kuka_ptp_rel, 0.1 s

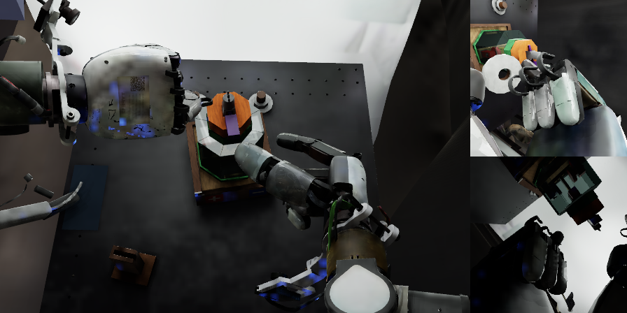R joints -21 -67 31 -72 -80 132, 444 -62 179, 85 47 25, -51 60 62, 68, tips 37 118 69, 41 25 77, 23 74 2, 36 73 -13, 47 71 -29. L joints 4 -58 74 104 -48 14, 504 75 206, 26 -19 -95, 6 -98 21, 48, tips 34 -108 78, 31 -33 82, 25 -73 17, 41 -70 5, 56 -67 -8. Camera 165 -14 701, 46 -1 -89, -2 -100 0

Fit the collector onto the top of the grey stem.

R: PTP_REL {A1 -1.83, A2 -0.23, A3 -0.14, A4 -0.53, A5 0.34, A6 3.74}
R: GRIP(73.3)
L: PTP_REL {A1 -2.17, A2 -2.54, A3 1.27, A4 3.66, A5 -0.99, A6 -3.51}
L: GRIP(0.0)
